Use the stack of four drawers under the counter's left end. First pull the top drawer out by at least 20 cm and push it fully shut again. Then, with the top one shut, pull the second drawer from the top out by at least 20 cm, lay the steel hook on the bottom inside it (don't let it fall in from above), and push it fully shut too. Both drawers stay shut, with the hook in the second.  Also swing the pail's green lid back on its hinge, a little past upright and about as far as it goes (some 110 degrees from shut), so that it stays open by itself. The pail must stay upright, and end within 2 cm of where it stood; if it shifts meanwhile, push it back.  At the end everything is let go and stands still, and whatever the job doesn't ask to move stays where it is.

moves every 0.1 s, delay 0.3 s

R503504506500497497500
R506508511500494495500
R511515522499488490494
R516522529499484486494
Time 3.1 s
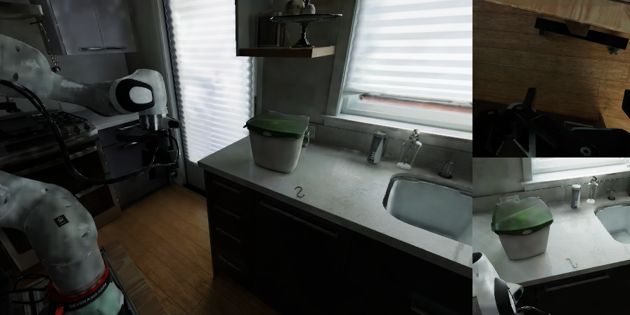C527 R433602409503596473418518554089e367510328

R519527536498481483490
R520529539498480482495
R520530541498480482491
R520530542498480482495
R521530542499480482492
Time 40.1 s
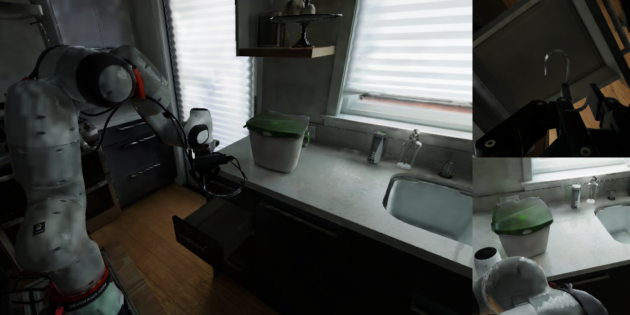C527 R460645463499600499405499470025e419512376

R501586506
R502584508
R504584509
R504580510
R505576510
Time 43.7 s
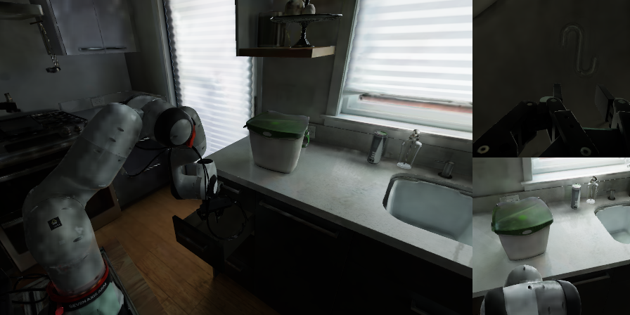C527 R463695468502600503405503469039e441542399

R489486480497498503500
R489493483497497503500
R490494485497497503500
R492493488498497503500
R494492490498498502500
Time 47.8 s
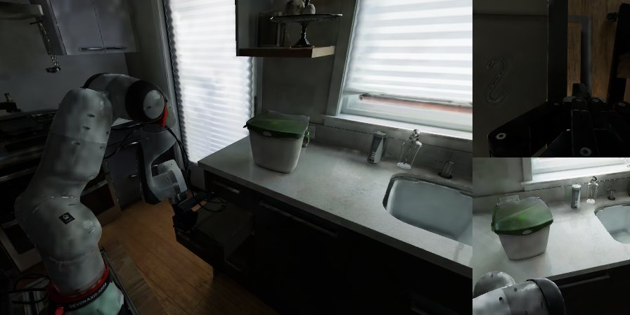C527 R443690440526594476437498423000e424528399

R526504536510501484500
R531504542511501481500
R536503548513502478500
R539503552514502476500
R533502544511501481500
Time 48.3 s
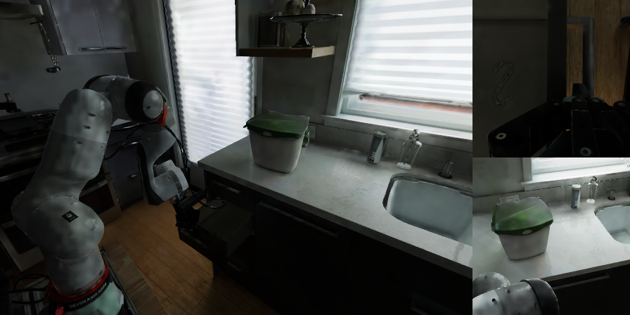C527 R447690444535592480437507423000e422529401

R534502546513500483500
R535501548516500484500
R533501544516499486500
R535501547517499487500
R536500549519498487500
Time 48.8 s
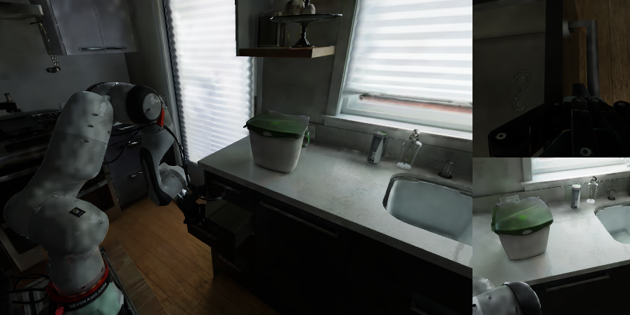C527 R457691456554584490439530426000e417534408

R534500547518498488500
R535499548520498487500
R536499549522498486500
R535499549519498488500
R533499547515498491500
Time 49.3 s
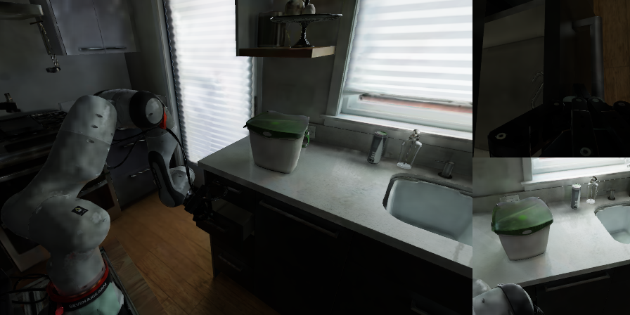C527 R467691468565576505446551433000e417539412

R525500538511498494500
R522499534508498496500
R520500531506498497500
R515500525504498498500
R514501523504498499500
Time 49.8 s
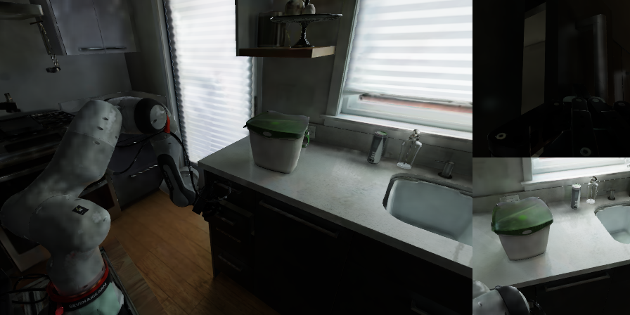C527 R477690480572567517452566442000e417545416

R513501522503498499500
R511501519502498499500
R510501518
R510501518
R510500518
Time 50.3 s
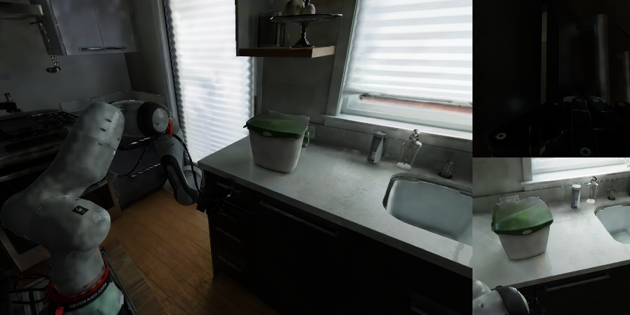C527 R481690485574565519453569444000e418548417

R510500518
R511500518
R511500518
R509501516
R507502513
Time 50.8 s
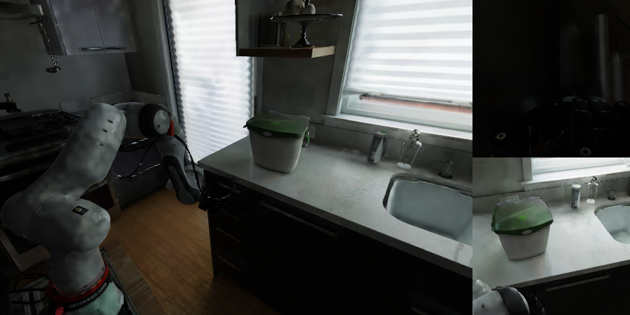C527 R483690488574564519454569444000e419549418

R505503511
R504503510
R504503510
R504503510
R504503510
R504503510
R504503510
R504503510
R504503510
R504503510
R504503510
R496498501
R488493491
R476481476502499500500
R463469461503499499500
R456450454505501495500
R454434451507503491500
